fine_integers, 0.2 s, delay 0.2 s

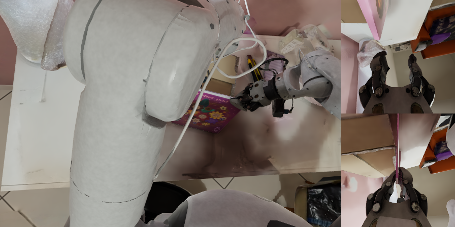R 421 -8 214, -21 49 -85, -98 -9 19, 4. L 346 277 305, -29 43 -86, -95 -27 18, 54. Camera 74 247 927, 32 -10 -94, 29 -94 20
42058,-773,21368,-20451,19595,7513,409,34618,27651,30516,-22533,17850,7634,5436

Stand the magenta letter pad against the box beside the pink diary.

42295,-753,21279,-20461,19609,7512,3780,34615,27624,30512,-22525,17847,7635,5549
